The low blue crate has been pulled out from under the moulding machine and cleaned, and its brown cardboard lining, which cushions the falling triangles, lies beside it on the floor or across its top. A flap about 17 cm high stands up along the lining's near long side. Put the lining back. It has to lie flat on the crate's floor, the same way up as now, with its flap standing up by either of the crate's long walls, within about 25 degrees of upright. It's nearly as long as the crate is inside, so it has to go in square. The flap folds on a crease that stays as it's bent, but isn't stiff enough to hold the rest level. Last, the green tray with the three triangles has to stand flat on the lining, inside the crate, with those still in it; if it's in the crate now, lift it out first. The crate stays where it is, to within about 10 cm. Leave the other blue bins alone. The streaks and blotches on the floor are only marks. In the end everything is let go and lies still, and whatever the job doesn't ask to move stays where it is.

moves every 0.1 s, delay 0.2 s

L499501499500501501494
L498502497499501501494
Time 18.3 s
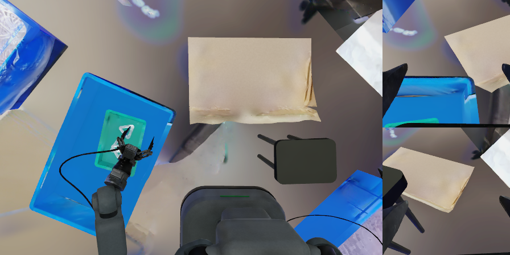C596 R715771189463557573589500545102e689743062 L461772222534558574591499459102e439734076

L494506492499503503489
L490509488498505506492e500481495
L484514483497506508488e500477493
L482517479496508511492
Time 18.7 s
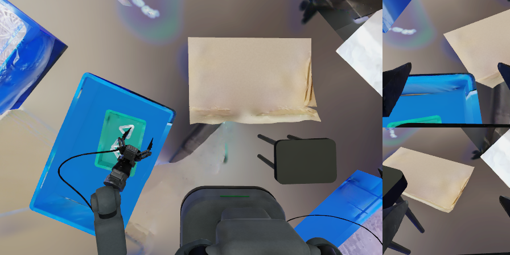C596 R715771189463557573589500545102e689743062 L459774219534560572589502455091e439732075

L480519476496509511489
L479518475497510511492
L478519475496510512489
L478519475496509512492
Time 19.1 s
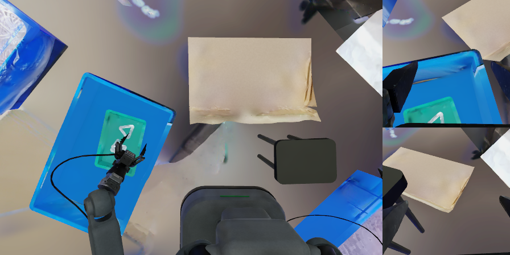C596 R715771189463557573589500545102e689743062 L452782210533569564581514443078e440726073

L479519475496509512489
L479519474496509511492
L480519475496510511489
L479519474496510512493
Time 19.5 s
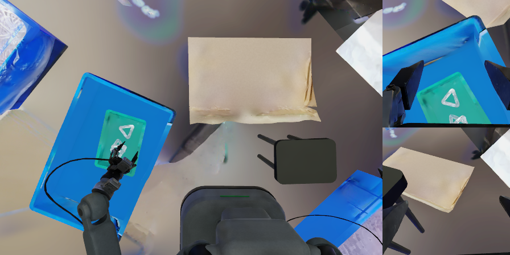C596 R715771189463557573589500545102e689743062 L444790200529578556568524431066e441723070

L479519474496510512493
L480519474496510511500
L480519474496509511500e505504492
L479519474496509512500e506507491
